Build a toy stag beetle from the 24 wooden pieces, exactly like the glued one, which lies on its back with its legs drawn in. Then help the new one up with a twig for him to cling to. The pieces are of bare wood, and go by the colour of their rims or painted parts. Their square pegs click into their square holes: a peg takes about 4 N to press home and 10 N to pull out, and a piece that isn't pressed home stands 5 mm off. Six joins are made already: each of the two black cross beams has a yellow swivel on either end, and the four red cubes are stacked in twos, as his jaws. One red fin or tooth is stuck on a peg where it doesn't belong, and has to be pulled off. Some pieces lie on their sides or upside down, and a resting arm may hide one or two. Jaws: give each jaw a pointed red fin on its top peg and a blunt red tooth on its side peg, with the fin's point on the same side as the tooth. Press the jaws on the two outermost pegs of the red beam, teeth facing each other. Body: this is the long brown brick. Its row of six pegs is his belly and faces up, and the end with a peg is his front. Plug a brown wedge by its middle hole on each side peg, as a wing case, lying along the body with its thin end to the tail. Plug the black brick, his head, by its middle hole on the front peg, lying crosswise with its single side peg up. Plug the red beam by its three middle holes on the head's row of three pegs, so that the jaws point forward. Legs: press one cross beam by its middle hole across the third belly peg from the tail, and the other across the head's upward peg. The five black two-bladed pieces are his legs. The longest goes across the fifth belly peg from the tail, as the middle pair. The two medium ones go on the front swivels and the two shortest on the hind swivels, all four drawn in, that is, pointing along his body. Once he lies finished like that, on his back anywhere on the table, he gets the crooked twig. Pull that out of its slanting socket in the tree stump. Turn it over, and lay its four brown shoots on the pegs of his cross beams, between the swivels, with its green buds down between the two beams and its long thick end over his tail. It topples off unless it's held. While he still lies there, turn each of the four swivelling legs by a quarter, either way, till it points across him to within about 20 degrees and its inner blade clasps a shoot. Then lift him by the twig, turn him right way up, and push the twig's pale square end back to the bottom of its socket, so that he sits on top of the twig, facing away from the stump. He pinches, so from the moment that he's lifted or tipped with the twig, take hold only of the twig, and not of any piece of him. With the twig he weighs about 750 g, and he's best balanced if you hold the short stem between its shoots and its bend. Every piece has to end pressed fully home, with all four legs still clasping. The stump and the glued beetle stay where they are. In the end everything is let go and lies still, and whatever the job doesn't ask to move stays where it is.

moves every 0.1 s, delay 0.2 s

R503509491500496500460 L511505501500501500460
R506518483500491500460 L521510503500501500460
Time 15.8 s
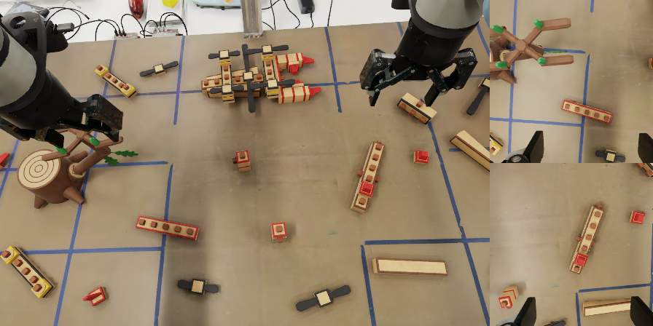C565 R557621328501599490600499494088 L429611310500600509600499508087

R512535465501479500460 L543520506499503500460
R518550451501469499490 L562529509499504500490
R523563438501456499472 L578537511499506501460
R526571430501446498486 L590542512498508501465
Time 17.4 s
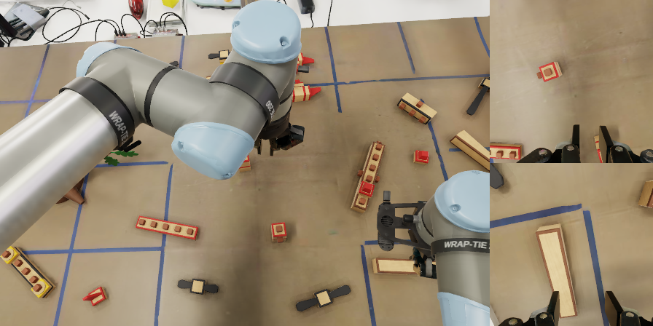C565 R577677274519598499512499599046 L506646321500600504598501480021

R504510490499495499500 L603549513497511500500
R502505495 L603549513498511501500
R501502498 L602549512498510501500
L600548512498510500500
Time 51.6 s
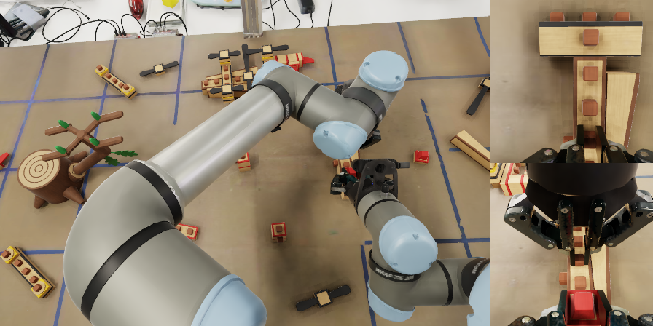C565 R551683324498571570600501502031 L551689339501600500600499502014

hold
hold
hold
hold
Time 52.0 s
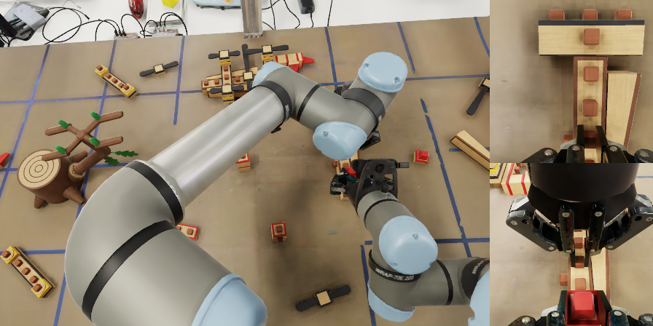C565 R551683324498571570600501502031 L551690339501600499600499502014

L500499500500500500514
L500499500500500500507
L500499500500500500507
L500499500501500500507
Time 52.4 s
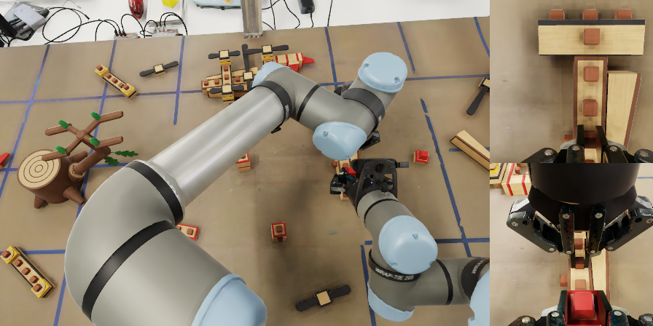C565 R551682324498571570600501502031 L551690339501600499600499502014

L500490501
L500481501
L493465501500505501500
L485450500500510503500
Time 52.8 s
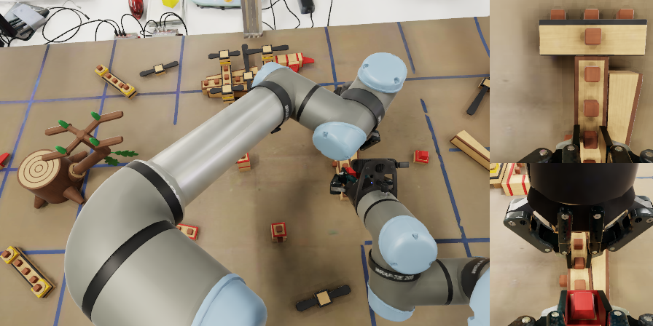C565 R551683324498571570600501502031 L550690339501600499600499502020

L462454500497526509500
L440463499495539515500
L426474498491551519500
L419483498488558522500
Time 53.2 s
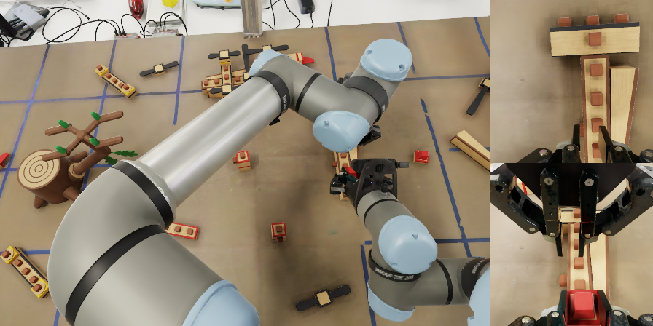C565 R551683324498571570600501502031 L545680339496600498599504489020

L417488497484561523500
L418490498480562523500
L418491498476562522500
L418491498473560521500
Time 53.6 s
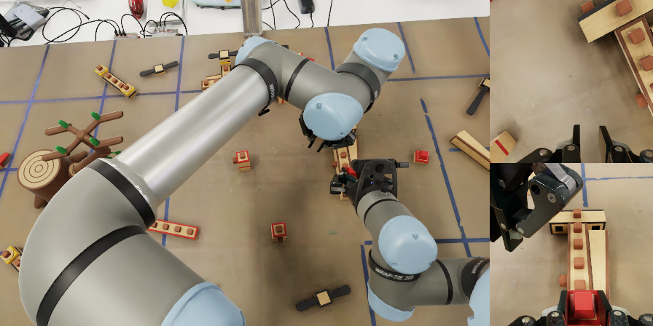C565 R551683324498571570600501502031 L525677338475597495581518443020

L420492498473554519500
L423492498474548517500
L434492498478538513500
L444493498482529510500
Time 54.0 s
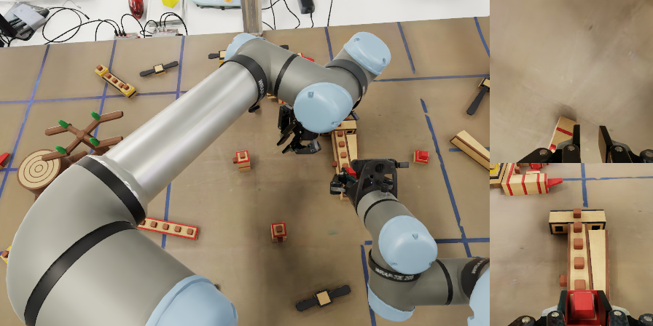C565 R551683324498571570600501502031 L506675338455589491541512410020

L461494499488519507500
L476496499493511504500
L487497500496506502500
L494497500498503501500
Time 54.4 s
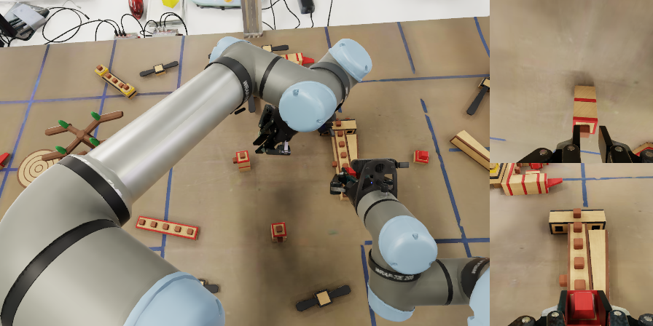C565 R551683324498571570600501502031 L493674337446584491519501402020

L497497500
L499497500
L500498500
hold
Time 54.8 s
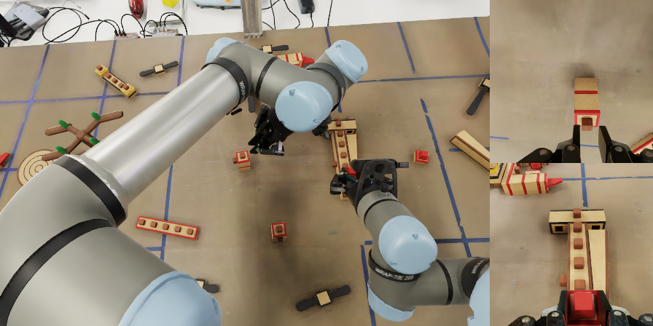C565 R551683324498571570600501502031 L492674337445583490516499401020

hold
hold
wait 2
L497505500500500500525
L494510499500499500525
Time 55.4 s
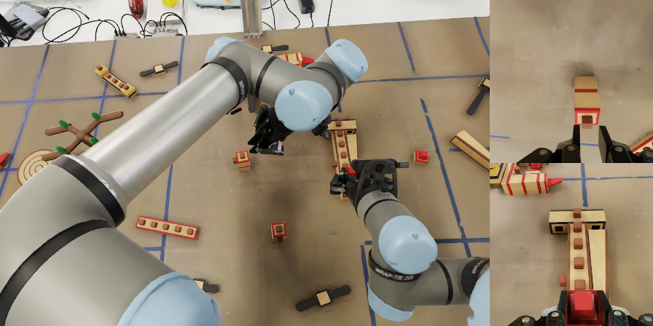C565 R551683324498571570600501502031 L492674337445583490516499401020

L487520498500499500525
L481529496500499500524
L479531496500500500509
L479532496
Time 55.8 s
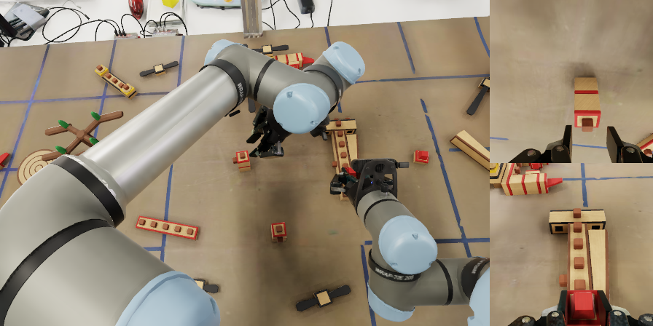C565 R551683324498571570600501502031 L490677337445583490517499401046

L482527497
L485522497
L490515498
L493509499
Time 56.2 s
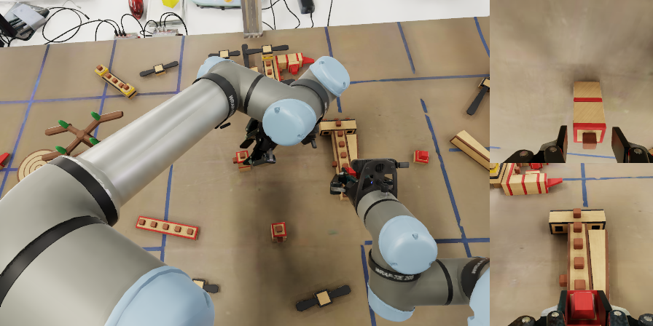C565 R551683324498571570600501502031 L485684336445583490517500401045

L496505499
L498502500
hold
hold
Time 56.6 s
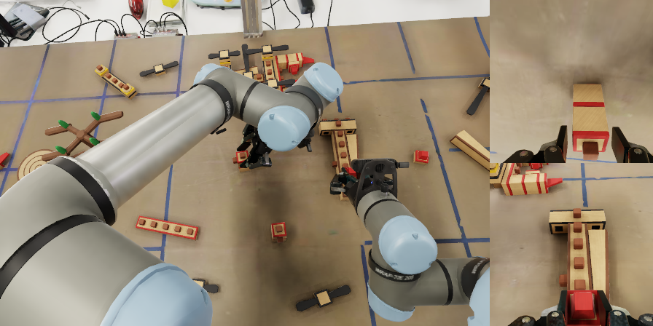C565 R551683324498571570600501502031 L484686336445583490517500401045

hold
L500500500500500500460
L500500500500500500460
L500500500500500500460
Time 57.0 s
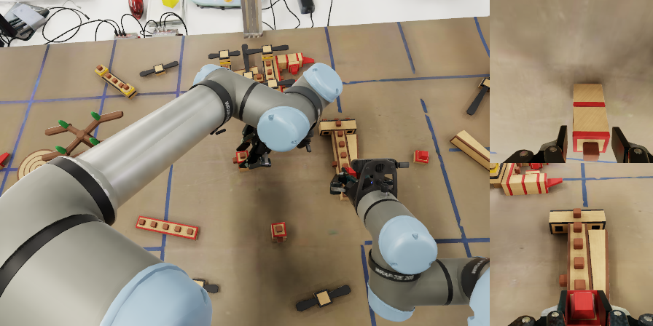C565 R551683324498571570600501502031 L484686336445583490517499401045

hold
L500500500500500500468
L500500500500500500468
L500500500500500500468
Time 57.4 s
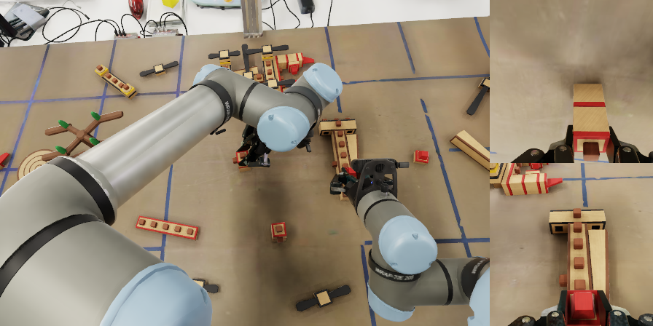C565 R551683324498571570600501502031 L484686336445583490517499401032

hold
R500492500 L500492500
R500484500 L500484500
R497481500499508510490 L504474499499492500490
R493480500497515520490 L508465499499484501490
R489486499495524532490 L518470497498469501490
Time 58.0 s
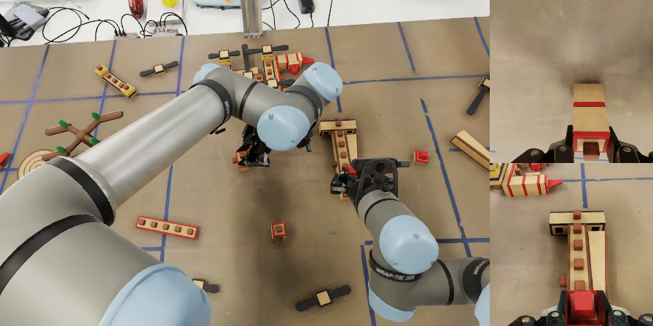C565 R551680324498571570600501502031 L484684336445583490517499401032

R485491499493531541490 L526478495497456502490
R483496499490536546490 L531489494495447502490
R483499499488539549490 L534495493494440502490
R483500499486540550490 L534498493494437501490
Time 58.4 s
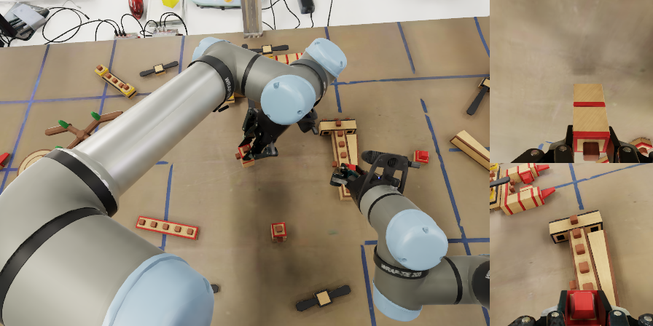C565 R548677324492573568594528481031 L488677335450583475543498410032

R483501498485541550490 L534500494493436501490
R484501498483542549490 L534501494493435500490
R484501498482542549490 L534502495493435499490
R484501499480543548490 L534502496494435498490
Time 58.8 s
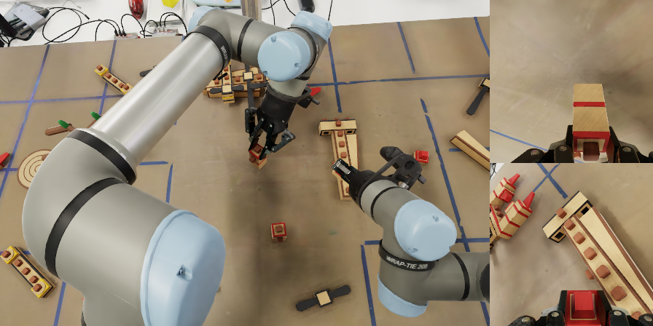C565 R544677324483575564564557449031 L496676333470581449582494443032

R484501499479543547490 L534502497494435497490
R484501499477543546490 L534501498495435496490
R484501499476543545490 L534499499496435495490
R483501499475543544490 L535499499497436495490
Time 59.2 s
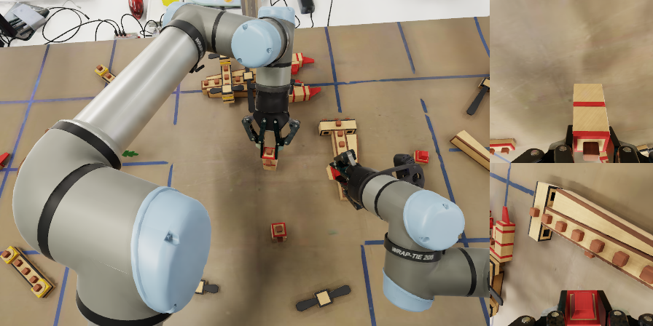C565 R540678323474577558516563424031 L504677332503578438599491494032

R483501499474542542490 L535499499498437494490
R483501499476538537490 L534499499498443495490
R484501499477535533490 L532499498499448495490
R486501499481528526490 L528499498499458496490
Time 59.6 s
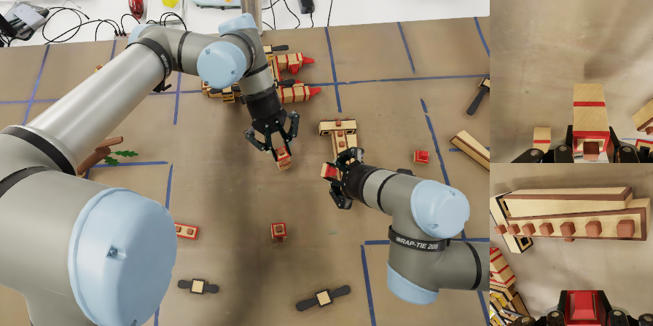C565 R536678323466578553467542416031 L513678332538577448588487546032

R488501499484522520490 L524499498500466496490
R492501499489514514490 L517498498500477497490
R495501499493509508490 L511499498500486498490
R497501499496504505490 L506499499500493499490
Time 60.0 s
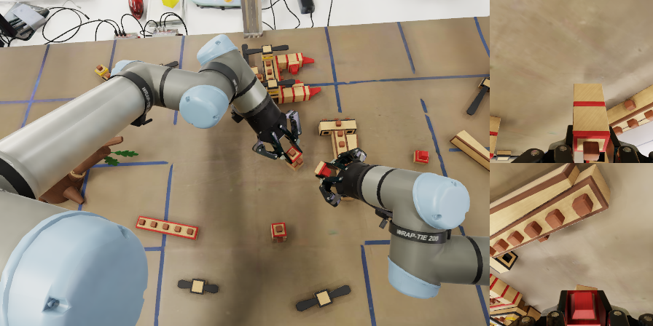C565 R533678323461578549442520421031 L519678332556575464567485573032

R498501500498502502490 L503499499500496499490
hold
hold
hold
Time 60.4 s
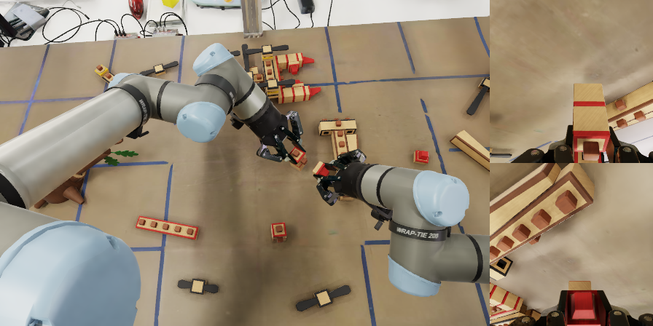C565 R532678323460578548438516423031 L521677332559574468562484577032

hold
hold
hold
hold
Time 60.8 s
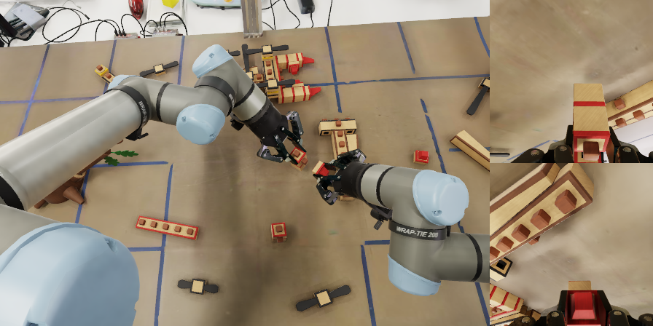C565 R532678323460578548438515423031 L521677331559574468561484577032

R498501502
R495501505
R492501507
R491501509
R490501509
R489501510
R491501508
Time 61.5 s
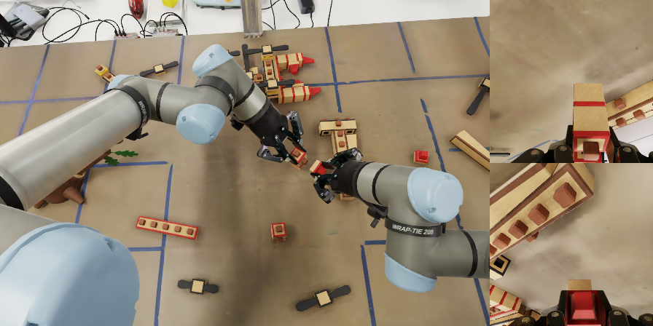C565 R530679324460578548438515423031 L521677331559574468562484577032

R493501507
R495500505
R496500504
R496500503
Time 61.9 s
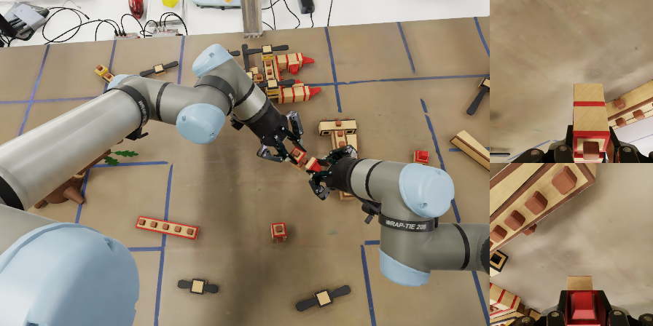C565 R528679326460578548438515423031 L521677331559574468562484577032

R497500503
R497500503
R497500503
R498500502
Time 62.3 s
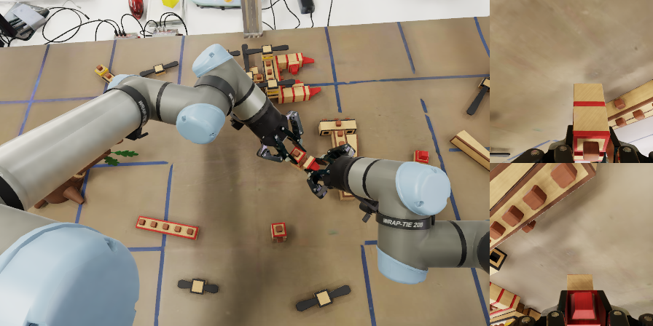C565 R527679327460578548438515423031 L521677331559574468562484577032

R498500501
R499499501
hold
hold
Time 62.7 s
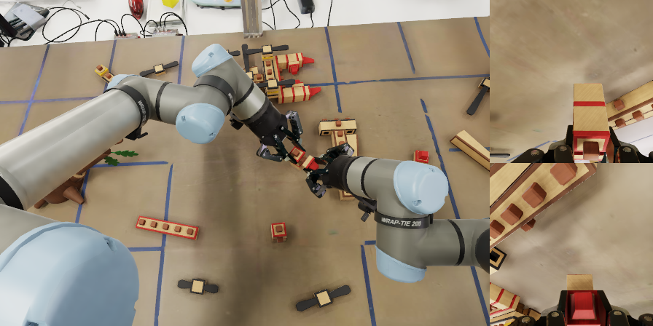C565 R527679327460578548438515423031 L520677332559574468561484577032

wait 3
R502498499
R505498496501500501490
R505498496
R505498497
R503498498
R502499499
hold
hold
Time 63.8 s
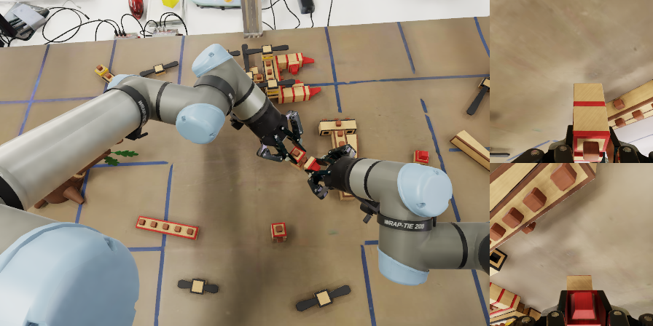C565 R528679326459578548438515423031 L521677332559574468561484577032

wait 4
R499500501
R498500501
R497500502
R496500502
R496501503
R496501503
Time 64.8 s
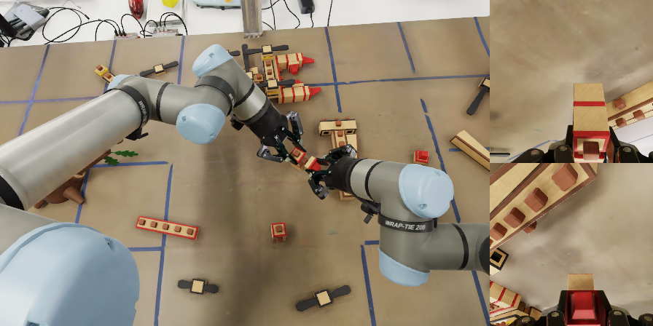C565 R528679326459577548438515423031 L521677331559574468562484577032

R496501503
R497501502
R497501502
R498501502
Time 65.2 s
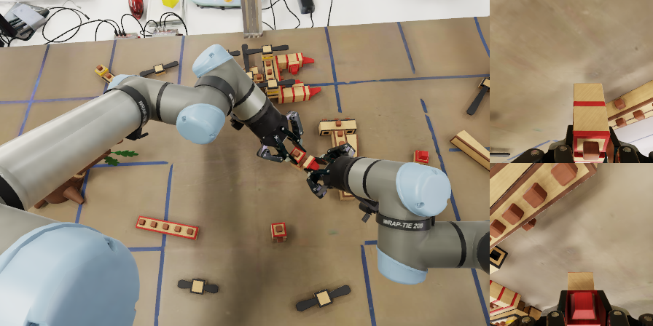C565 R527679327459578548438515423031 L521677331559574468562484577032

R498501501
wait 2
R499501501
R498501502
R497501503
R496500503
R496500504
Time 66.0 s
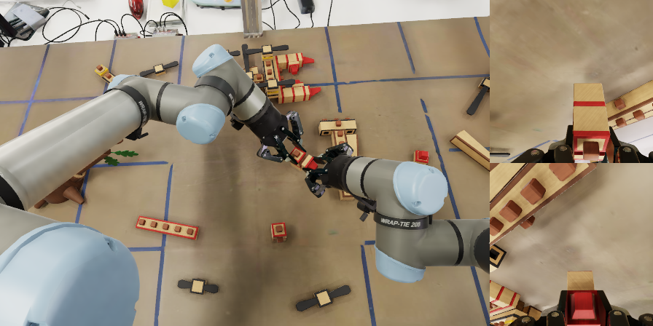C565 R526679328459577548438515423031 L521677331559574468562484577032

R496500504
R497500503
R498500502
hold
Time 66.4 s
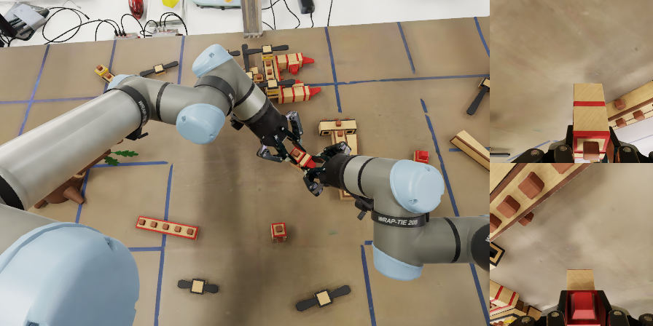C565 R525679328459578548438515423031 L521677331559574468562484577032

hold
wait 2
L500500500500501500514
L499500500500501500510
L499500500500501500510
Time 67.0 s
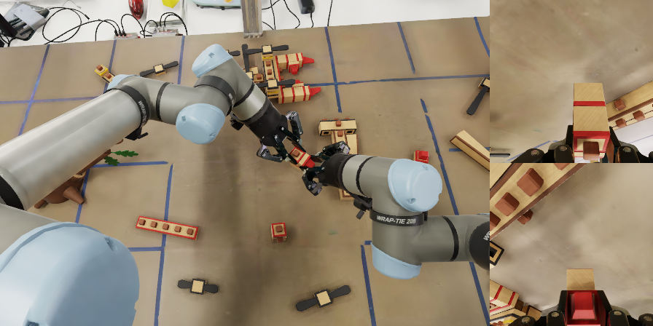C565 R525679329459578548438515423031 L520677332559574468562484577032

L500500500500500500510
L495493503500500500505
L491487506
L476476512500501500500
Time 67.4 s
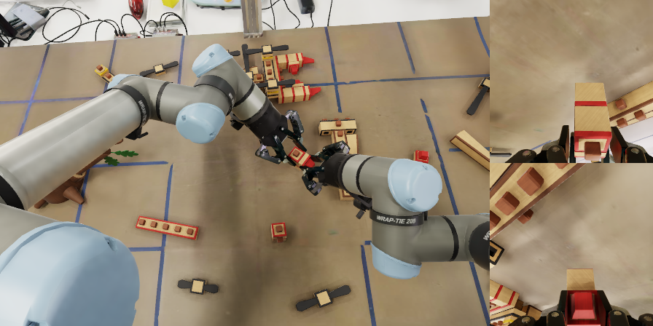C565 R525679329459578548438515423031 L520677331559574468562484577041

L463466518500503500500
L439468523500507500500
L419473526499510500500
L402479528499513500500
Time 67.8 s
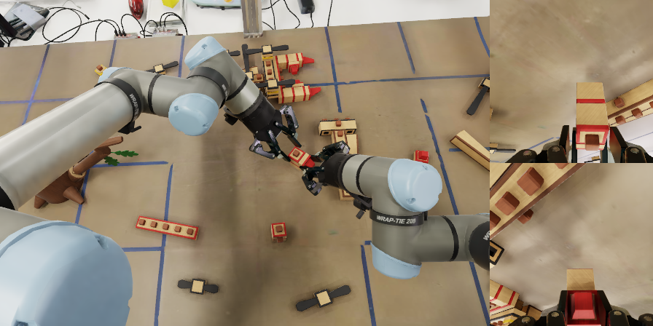C565 R525679329459578548438515423031 L514672334558574466563485576041

L392484529499516500500
L387486529498518500500
L384489528498520501500
L383490528497522501500
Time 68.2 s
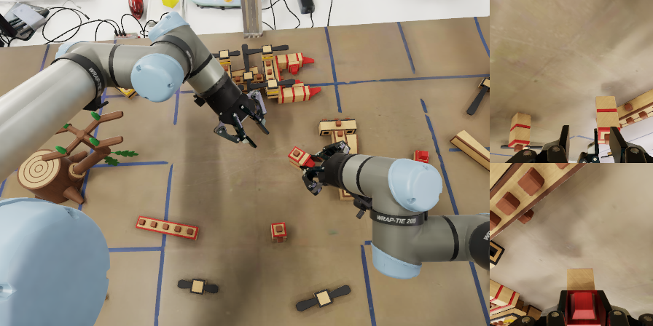C565 R525679329459578548438515423031 L491668341554574460571486569041

L382490528497523501500
L382491527497524501500
L381492527497525501500
L381494524497526501500
